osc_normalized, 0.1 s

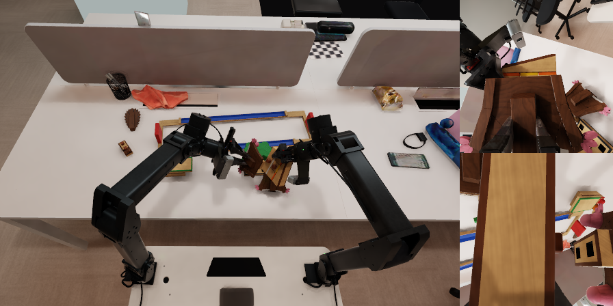R 330 -136 226, 31 56 -77, -32 82 47, 31. L 304 -24 248, -14 -94 -30, -43 33 -84, 22. Camera -93 41 915, 53 -2 -85, 0 -100 2

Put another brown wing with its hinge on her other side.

[0.000, 0.000, 0.000, 0.000, 0.000, 0.000, 1.00, 0.000, -0.017, -0.007, -0.002, -0.001, -0.004, 1.00]
